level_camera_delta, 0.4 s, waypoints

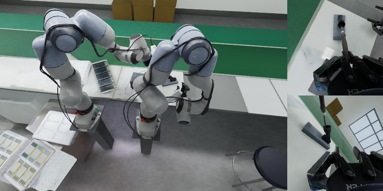R 294 830 682, 12 11 99, 58 -82 2, 47. L 84 770 765, 40 92 4, 31 -10 -94, 16. Camera 941, 0 82 57, 100 0 0

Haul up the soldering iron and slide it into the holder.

R499500500500500500499 L520512505503500500484
